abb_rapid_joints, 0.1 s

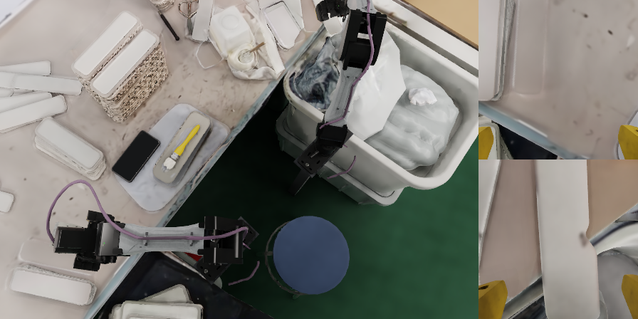R joints -56 122 91 -34 -13 -26, 309 -619 63, 41 -20 -89, -45 -89 -1, 81. L joints 43 82 72 -49 4 7, 267 467 203, 42 30 -86, 58 -82 0, 90. Camera -66 243 1260, 19 -19 -96, -72 -70 0
T_ROB_R: MoveAbsJ [-55.7,122.3,90.6,-34.4,-13.0,-26.0], vmax, fine, tool0;
T_ROB_R: g_MoveTo 81.2;
T_ROB_L: MoveAbsJ [43.2,82.2,71.7,-49.0,3.9,7.0], vmax, fine, tool0;
T_ROB_L: g_MoveTo 89.6;

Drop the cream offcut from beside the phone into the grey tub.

T_ROB_R: MoveAbsJ [-55.3,123.1,90.3,-33.7,-12.1,-25.4], vmax, fine, tool0;
T_ROB_R: g_MoveTo 81.6;
T_ROB_L: g_MoveTo 89.5;
